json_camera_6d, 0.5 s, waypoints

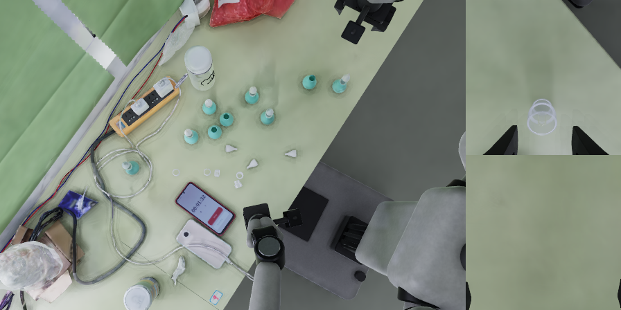R 321 -350 1020, 0 12 99, -88 -47 6, 89. L 66 189 1097, -1 12 99, 20 97 -12, 32. Camera 1157, 0 -12 -99
{"right": {"position": [0.321, -0.350, 1.020], "rotation": [-0.474, 0.874, -0.104, -0.880, -0.470, 0.062], "gripper": 0.089}, "left": {"position": [0.066, 0.189, 1.097], "rotation": [0.980, -0.196, 0.033, 0.199, 0.973, -0.116], "gripper": 0.032}}

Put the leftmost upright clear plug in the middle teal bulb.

{"right": {"position": [0.321, -0.350, 1.020], "rotation": [-0.474, 0.874, -0.104, -0.880, -0.470, 0.063], "gripper": 0.089}, "left": {"position": [0.061, 0.191, 1.122], "rotation": [0.981, -0.191, 0.026, 0.193, 0.975, -0.113], "gripper": 0.033}}
